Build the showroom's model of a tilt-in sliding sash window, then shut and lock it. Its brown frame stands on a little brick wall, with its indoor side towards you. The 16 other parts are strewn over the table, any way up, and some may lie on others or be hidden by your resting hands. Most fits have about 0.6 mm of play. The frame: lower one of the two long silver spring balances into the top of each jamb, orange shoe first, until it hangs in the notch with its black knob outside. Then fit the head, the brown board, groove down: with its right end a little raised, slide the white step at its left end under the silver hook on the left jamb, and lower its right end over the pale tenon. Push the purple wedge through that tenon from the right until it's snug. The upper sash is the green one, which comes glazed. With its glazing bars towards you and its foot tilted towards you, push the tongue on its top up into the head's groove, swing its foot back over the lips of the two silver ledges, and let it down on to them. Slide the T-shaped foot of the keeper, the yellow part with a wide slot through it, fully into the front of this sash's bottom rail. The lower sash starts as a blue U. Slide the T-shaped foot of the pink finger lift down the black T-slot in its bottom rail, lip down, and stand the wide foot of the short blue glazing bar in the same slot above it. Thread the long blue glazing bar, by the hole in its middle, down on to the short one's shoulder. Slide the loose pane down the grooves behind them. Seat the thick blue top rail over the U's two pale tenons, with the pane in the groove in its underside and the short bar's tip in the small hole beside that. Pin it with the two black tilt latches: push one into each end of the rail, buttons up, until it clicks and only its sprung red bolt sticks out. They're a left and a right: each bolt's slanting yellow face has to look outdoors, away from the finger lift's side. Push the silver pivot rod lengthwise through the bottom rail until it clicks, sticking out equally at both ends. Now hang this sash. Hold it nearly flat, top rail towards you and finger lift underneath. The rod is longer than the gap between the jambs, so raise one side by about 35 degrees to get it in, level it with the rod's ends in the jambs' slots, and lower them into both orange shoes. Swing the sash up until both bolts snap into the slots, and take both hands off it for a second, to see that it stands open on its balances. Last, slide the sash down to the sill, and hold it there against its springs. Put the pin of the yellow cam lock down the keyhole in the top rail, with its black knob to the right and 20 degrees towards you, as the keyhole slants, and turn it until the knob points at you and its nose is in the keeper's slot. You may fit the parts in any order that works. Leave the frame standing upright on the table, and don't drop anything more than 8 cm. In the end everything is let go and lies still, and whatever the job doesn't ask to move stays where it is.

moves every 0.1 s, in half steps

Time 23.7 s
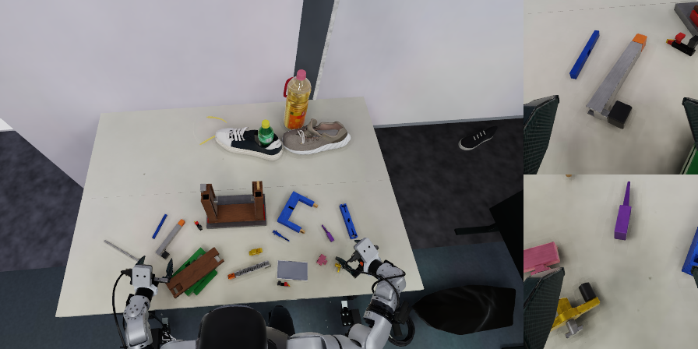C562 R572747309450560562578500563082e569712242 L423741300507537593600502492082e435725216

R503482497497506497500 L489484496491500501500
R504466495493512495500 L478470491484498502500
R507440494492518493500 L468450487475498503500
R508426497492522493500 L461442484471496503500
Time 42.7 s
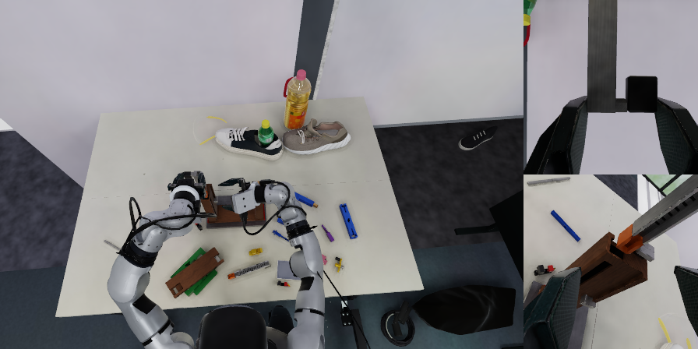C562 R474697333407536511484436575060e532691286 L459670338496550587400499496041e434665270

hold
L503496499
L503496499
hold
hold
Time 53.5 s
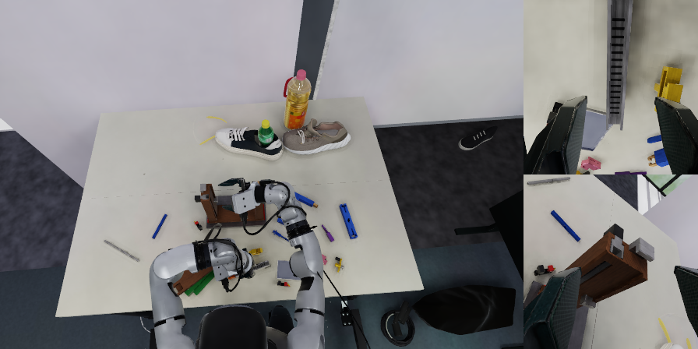C562 R474697333407536511484436575060e532691286 L496742294521598508470498595045e449685282

hold
hold
hold
L503520499497500501494
L504540500497500501494
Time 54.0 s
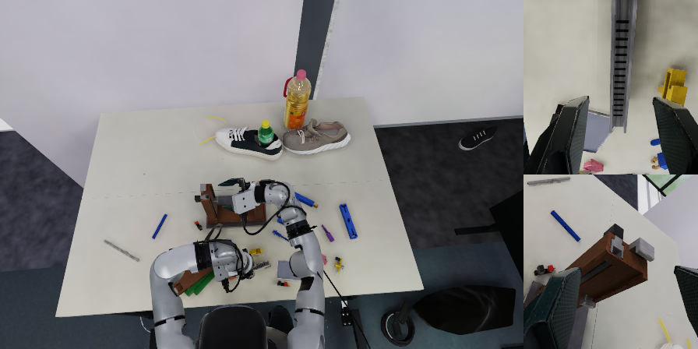C562 R474697333407536511484436575060e532691286 L496743293520598507471499596042e449685282

L503546503
L502540505
L504532506
L505532504
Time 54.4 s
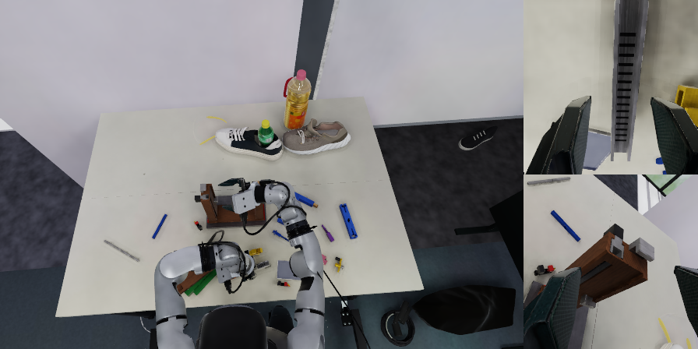C562 R474697333407536511484436575060e532691286 L497751294520598506471500596039e451690282

L504532506
L505532504
L503526503
L501522503
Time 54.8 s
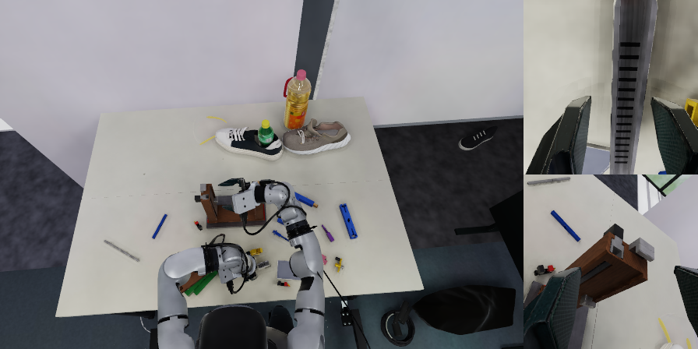C562 R474697333407536511484436575060e532691286 L498755294520598507471500596039e452693282

L499514502
L500508500
L500506500
L500504500
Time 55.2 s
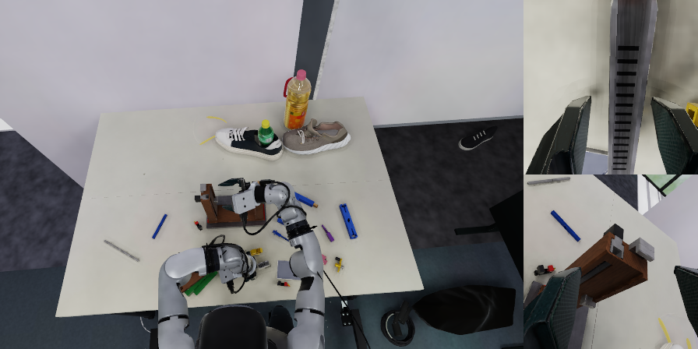C562 R474697333407536511484436575060e532691286 L498756294520598507471499596039e452693282

L498504499500500500461
L499504497500502500461
L498504499500500500476
L498502499500500500485
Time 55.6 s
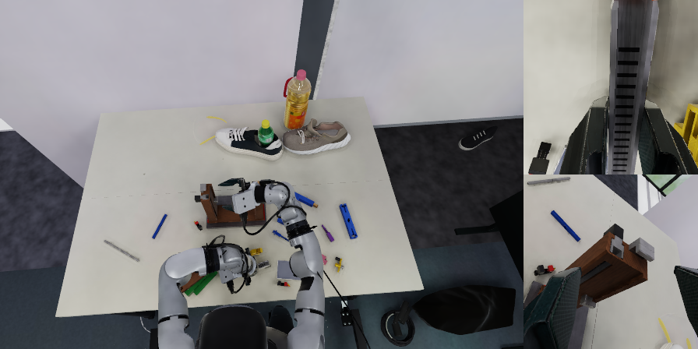C562 R474697333407536511484436575060e532691286 L498756294520598507471500596016e452693282

L500502500500500500485
L498502499500500500485
L498488499
L500474500
L501454498
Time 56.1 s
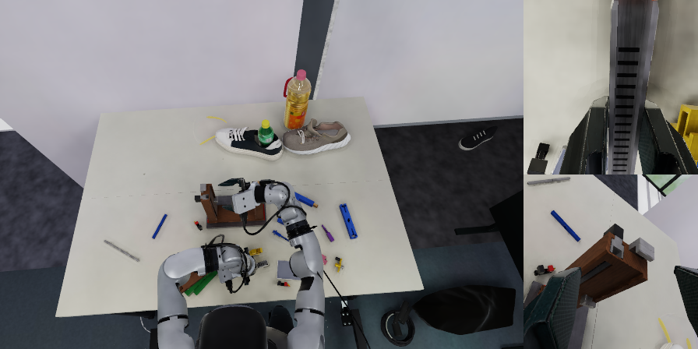C562 R474697333407536511484436575060e532691286 L497755295519598508471498596016e452692282

L508438497
L506454496
L505476493
L506490496
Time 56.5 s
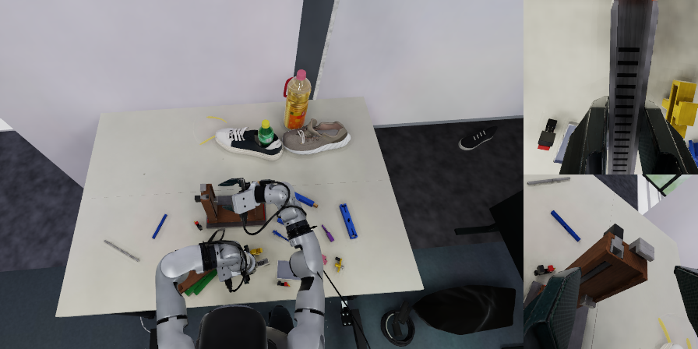C562 R474697333407536511484436575060e532691286 L497749295519598507471499596016e451689282

L504492500
L504492500
L504492500
L504492500
L503494499
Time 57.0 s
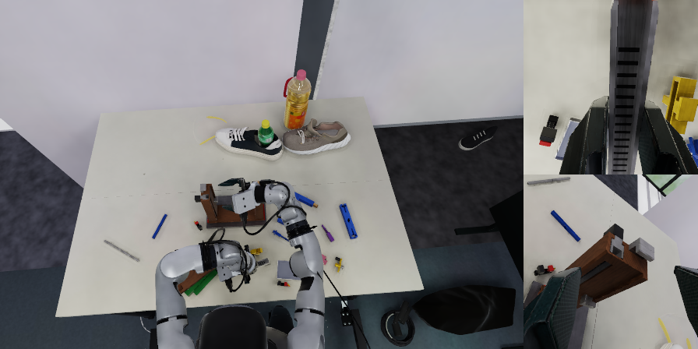C562 R474697333407536511484436575060e532691286 L498748294520598507471499596016e451689282

hold
hold
hold
hold
R519480490512500496509 L500484504499494491490
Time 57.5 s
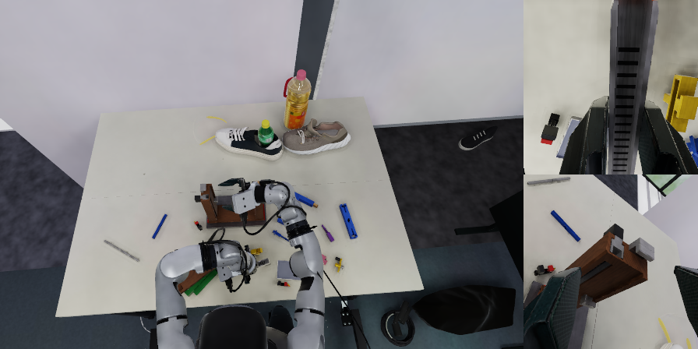C562 R474696333407536511484435575062e534691286 L498748294521598507471500596016e450688282

R537458483525498493509 L501468509499490480490
R548448466533494487505 L504452512497484471490
R546452456535492484500 L510446508495484464490
R546462445536490480500 L510444506494484461490
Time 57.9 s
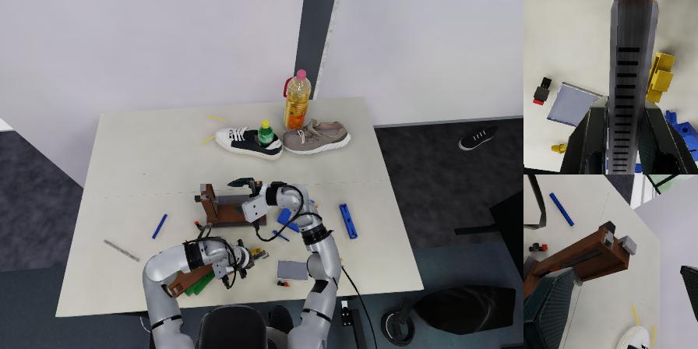C562 R483688328410541516476424560068e544689283 L497740298535593509461505592016e443686280

R542470439535488477500 L510440506494482461490
R538482438532486474500 L510438508494482461490
R536488437531486471500 L510438508495482459490
R537498441529486471500 L509438510495482459490
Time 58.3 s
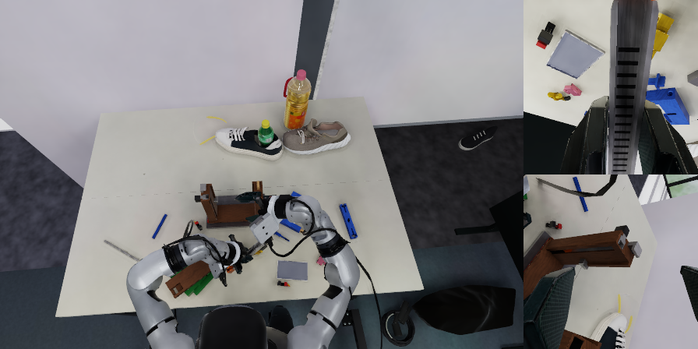C562 R490684317417552518458419541068e553686278 L496729300554583513452517586016e435685275

R538502444527486470500 L511436511497482460490
R538508455526484472500 L510434513497482460490
R539510462526484472500 L508436512495482459490
R539514477529486475500 L509440510496484462490
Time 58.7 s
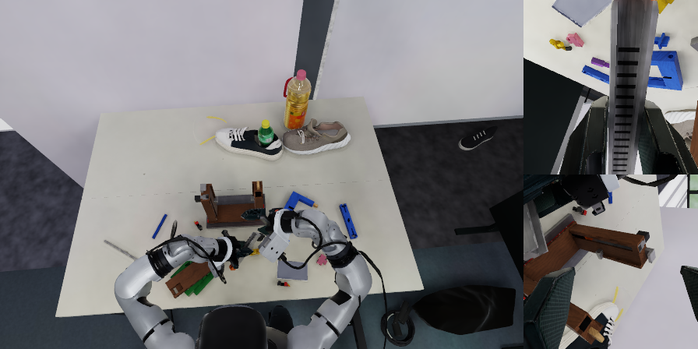C562 R497685308425563520440423521068e558683274 L497719303569570519447529580016e429685271

R539514488533486477500 L509446510496486466490
R535520499536488480500e523494475 L507464505498492478490
R532524506537488483500e524496473 L506482502498496488490
R525536508535488484500 L504494500
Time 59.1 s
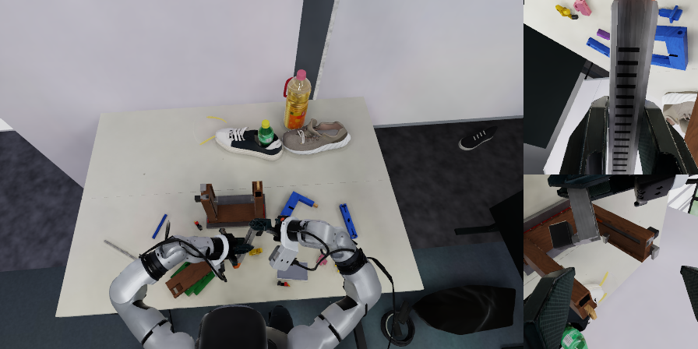C562 R502688307431567528430429498068e562682269 L497713304575562522447536577016e427685269

R517540507528488485500
R514532508524492488500
R512516507517496494500
R510512506512498496500
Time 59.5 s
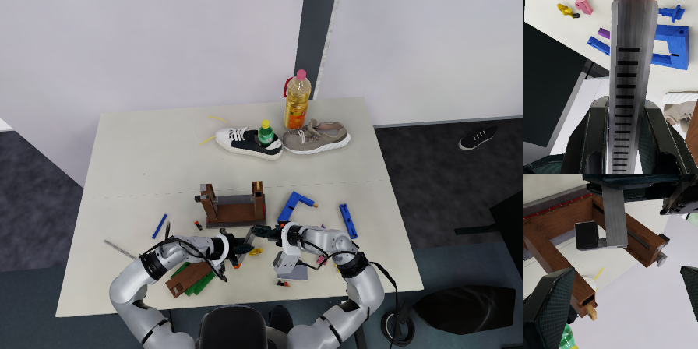C562 R503693307434568532426435485068e564684268 L497713303575562522448536577016e427685269

R509512504510498497500
R509516504510498497500
R509516504510498496500
R509516504510498496500
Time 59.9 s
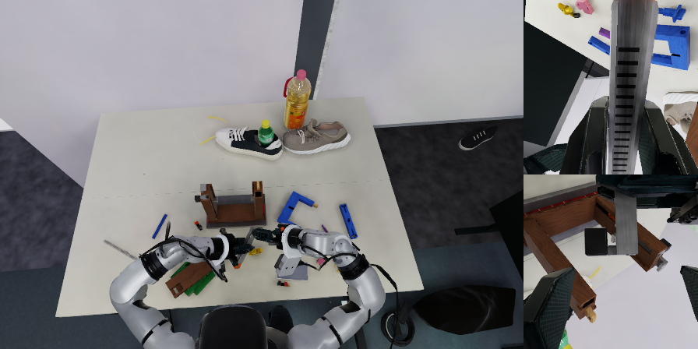C562 R504696306434567533425438477068e565685267 L498713303576562522448537577016e427685269

R509512504508500497500
R509508506
R507502505
R509502506
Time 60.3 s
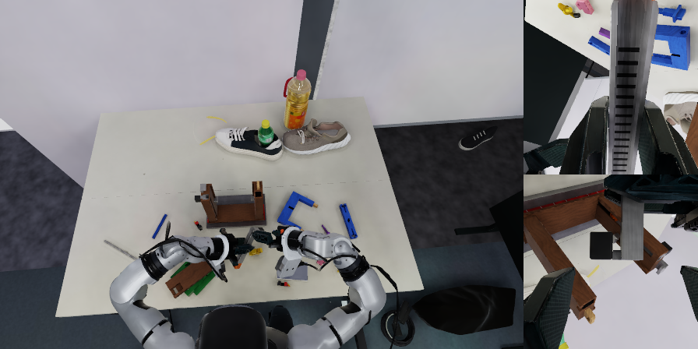C562 R504697306435567534424440475068e565686266 L498713303576562522448537577016e427685269

R509500506
R508500507
R506500507
R503502503
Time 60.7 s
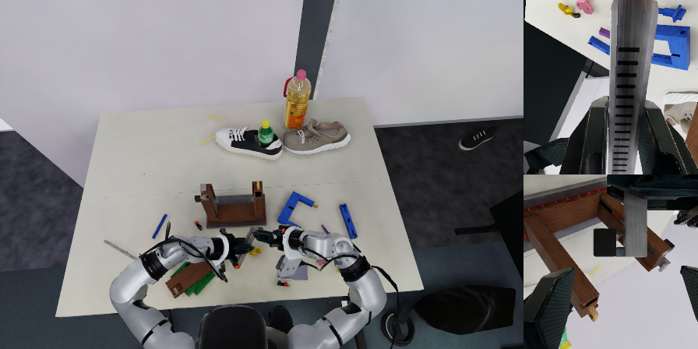C562 R505697307435567535424439476068e565686266 L498713303576562522448537577016e427685269

hold
hold
hold
R493510508498502499495
R483518515498502499495
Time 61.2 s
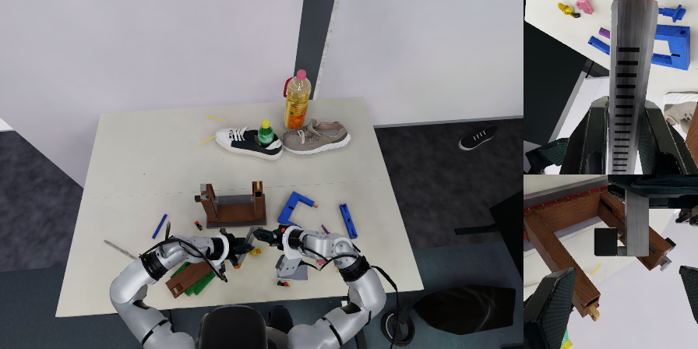C562 R505698307435567536424439476067e565686266 L498713303576562522448537577016e427685269

R481524516498504499500
R488516513
R490514509
R487514506
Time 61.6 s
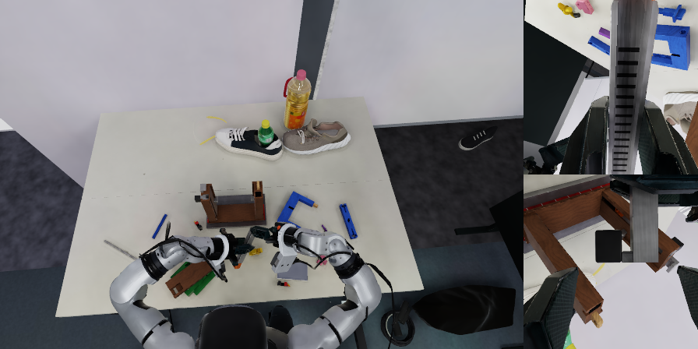C562 R502701310436567537424439478064e564689268 L498713303576562522448537577016e427685269

R487514506
R490514504
R488514504
R488514504
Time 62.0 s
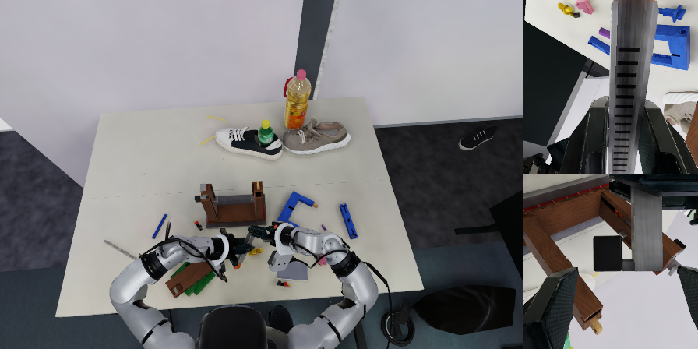C562 R500702311436567537424439478064e563690270 L498713303576562522448537577016e427685269

R488514504
R493510501
R496506500
R498504499
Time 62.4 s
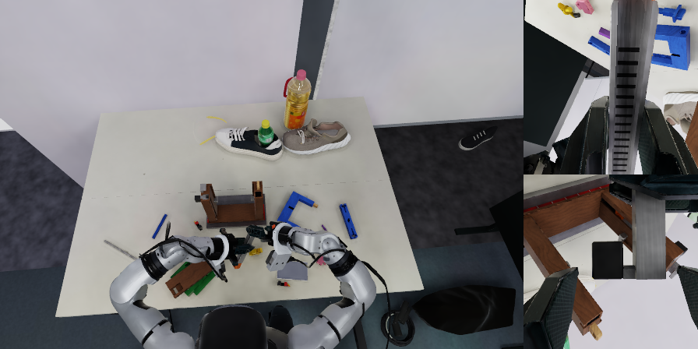C562 R499703311436567537424439478064e562691270 L498713303576562522448537577016e427685269

R498504499
R497504497498498499460
R497504497498498499460
R497502497500498500460
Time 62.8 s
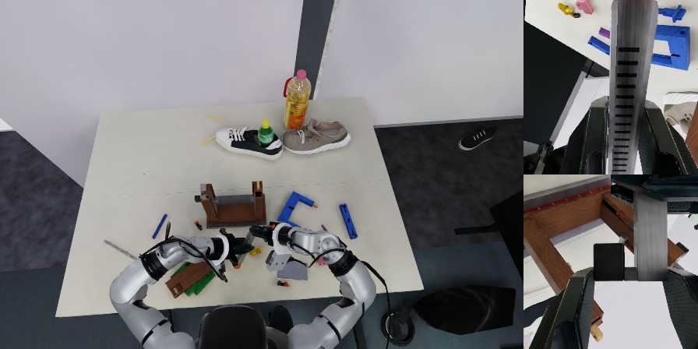C562 R499704311436568537424439479041e562691270 L498713303576562522448537577016e427685269

R497500497500498500460
R498500499500498500460
R498500499500500500460
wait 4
L500500500500500500514
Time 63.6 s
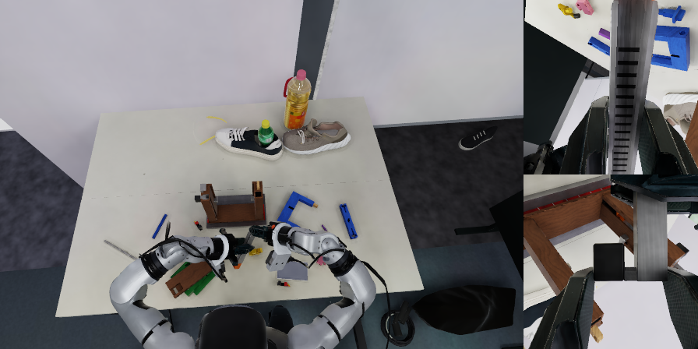C562 R499704311436568536424439479041e562691270 L498713303576562522448537577017e427685269

L500500500500500500507
hold
R503496503
R503498503
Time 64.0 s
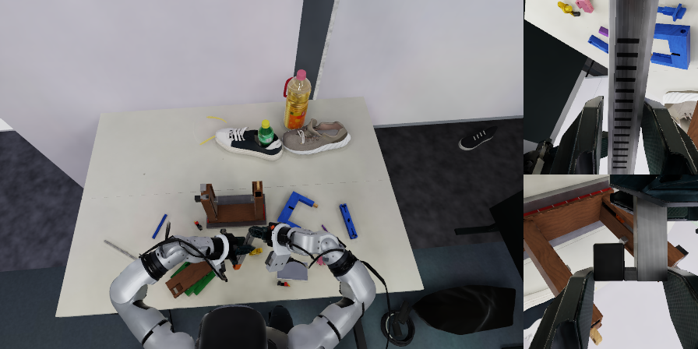C562 R499704311436568536424439478041e562691270 L498713304576561522448537577023e427685269

hold
hold
L481486494
L461470489
L450458484
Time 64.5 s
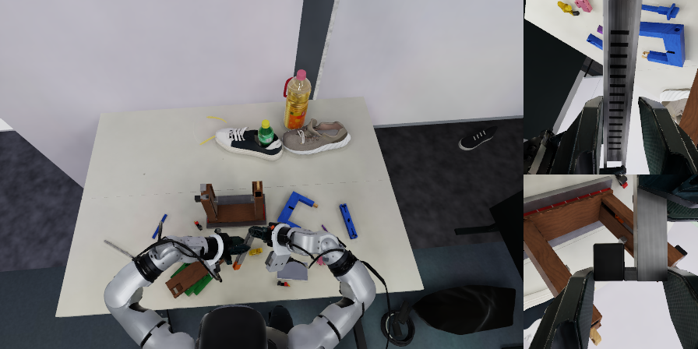C562 R499704311436568536424439478042e562690270 L493710303575562523447537576023e425683267

L451458482
R521482502508506490490 L471472493492498493537
R540464501515510480490 L490488503484492485537
R552448499521512474490 L502496516475486477523
